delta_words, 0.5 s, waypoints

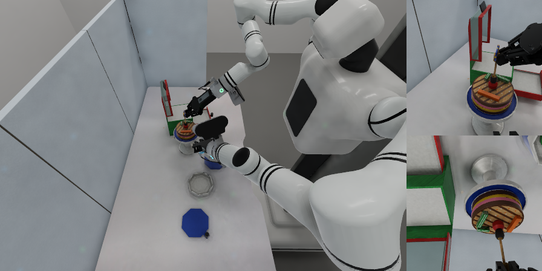R -65 505 527, -76 63 -16, 20 0 -98, 10. L -15 555 423, -37 64 67, 87 0 49, 16. Camera 730, 0 77 64, 100 0 0

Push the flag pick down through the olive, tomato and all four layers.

R left 1 down 11 tipaway 0 close 10 L right 0 close 1
